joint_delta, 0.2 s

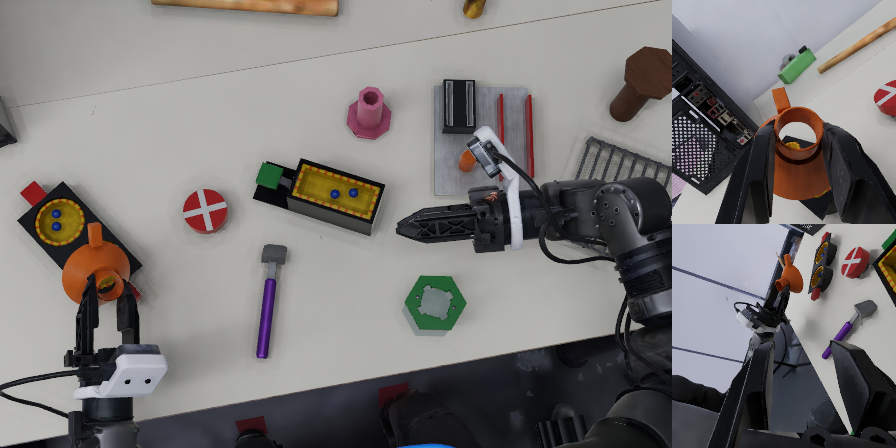R joints -43 -53 20 21 86 70 51, 284 -79 144, 13 98 -14, 37 -18 -91, 32. L joints 15 25 12 -11 9 -19 -7, 288 231 107, 99 -13 4, -8 -80 -59, 29. Camera 77 36 958, 26 -5 -96, -20 -98 0

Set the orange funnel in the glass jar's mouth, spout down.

R469546527592506533501500 L464516464600662301574487
